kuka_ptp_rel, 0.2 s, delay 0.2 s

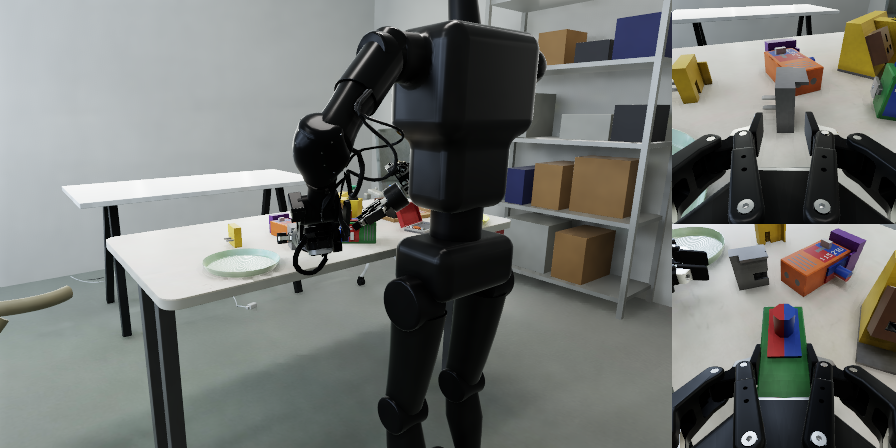R joints 63 -4 -31 89 -98 -19 -36, 304 61 55, 49 66 -57, 80 -60 0, 45. L joints 15 32 -42 -75 138 43 6, 293 266 51, 91 -32 -25, -33 -94 -1, 41. Camera -728 878 369, 79 -57 -23, -59 -81 0

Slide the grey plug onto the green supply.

R: GRIP(0.1)
L: PTP_REL {A1 -2.81, A2 -2.38, A3 0.36, A4 3.33, A5 -0.64, A6 -0.81, A7 -1.06}
L: GRIP(41.7)
